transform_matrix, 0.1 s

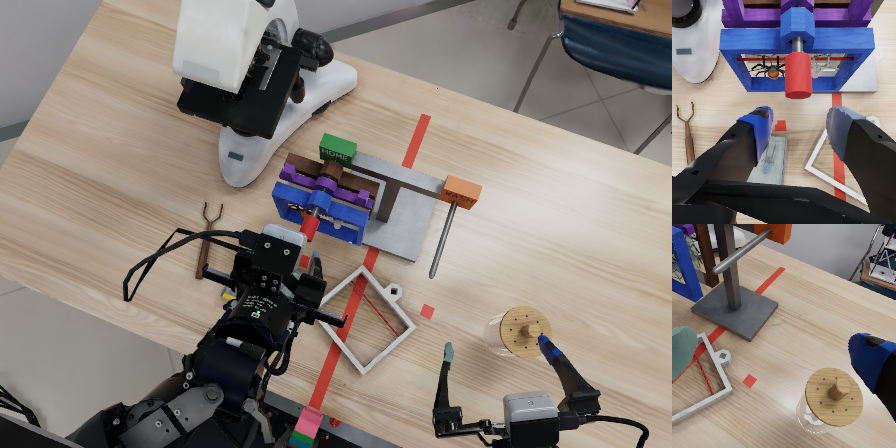R 245 -168 227, 85 42 -32, 48 -87 12, 99. L 263 88 220, 77 2 -63, 3 -100 0, 35. Camera 160 -3 820, 25 10 -96, 38 -93 0
right matrix: 0.228 0.477 0.849 0.245 0.254 -0.871 0.421 -0.168 0.940 0.120 -0.319 0.227; gripper: 0.099
left matrix: 0.633 0.030 0.774 0.263 0.017 -1.000 0.024 0.088 0.774 -0.002 -0.633 0.220; gripper: 0.035

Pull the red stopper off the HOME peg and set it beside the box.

left matrix: 0.619 0.025 0.785 0.267 0.017 -1.000 0.019 0.088 0.785 0.002 -0.619 0.226; gripper: 0.036
